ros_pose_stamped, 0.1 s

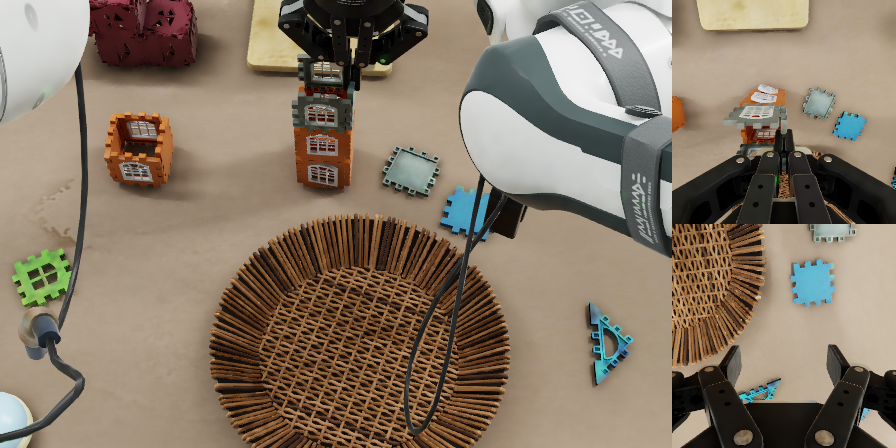R 463 -142 121, 0 0 -100, 91 -42 0, 72. L 571 9 150, 0 0 -100, -5 -100 0, 6. Camera -7 2 867, 50 2 -86, 4 -100 0
right_pose: {position: {x: 0.4626, y: -0.1419, z: 0.1214}, orientation: {x: 0.841, y: 0.541, z: -0.001, w: 0.001}}
right_gripper: {position: 0.0716}
left_pose: {position: {x: 0.5714, y: 0.0094, z: 0.1498}, orientation: {x: -1.000, y: 0.024, z: -0.001, w: 0.001}}
left_gripper: {position: 0.0057}

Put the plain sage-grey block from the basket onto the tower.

right_pose: {position: {x: 0.4625, y: -0.1421, z: 0.1213}, orientation: {x: 0.841, y: 0.541, z: -0.001, w: 0.001}}
right_gripper: {position: 0.0722}
left_pose: {position: {x: 0.5714, y: 0.0092, z: 0.1499}, orientation: {x: -1.000, y: 0.024, z: 0.000, w: 0.001}}
left_gripper: {position: 0.0020}
